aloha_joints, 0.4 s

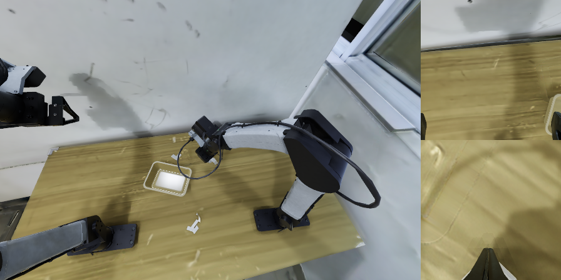R joints 43 106 61 -26 1 2, 288 -46 25, 26 22 -94, 65 -76 0, 0. L joints 13 76 97 -84 6 11, 268 353 315, 47 -1 -88, 0 -100 1, 98. Camera -24 -11 623, 54 -10 -84, -10 -99 5
[0.224, 1.319, 1.698, -1.471, 0.113, 0.193, 1.00, 0.752, 1.847, 1.073, -0.449, 0.016, 0.039, 0.00]

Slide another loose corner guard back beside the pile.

[0.224, 1.319, 1.698, -1.471, 0.113, 0.193, 1.00, 0.752, 1.854, 1.048, -0.440, 0.016, 0.040, 0.00]
